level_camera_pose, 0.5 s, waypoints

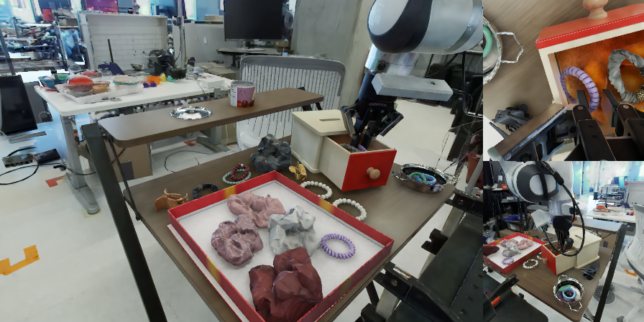R 287 253 597, -6 100 7, -100 -5 -7, 22. Camera 336, 2 46 89, 100 -4 0
R572563399494600507400495493022

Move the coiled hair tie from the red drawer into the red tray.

R572563399495600507400495493000
